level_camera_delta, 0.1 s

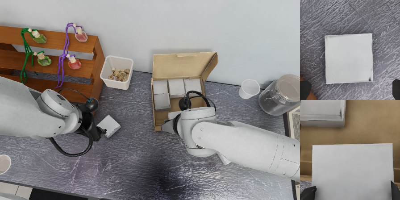R 103 711 237, -5 92 38, 99 -1 14, 62. L -181 710 228, 22 95 21, 70 0 -71, 75. Camera 815, 0 91 41, 100 0 0

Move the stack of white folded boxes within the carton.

R479499478500507501496 L500500500500500500501
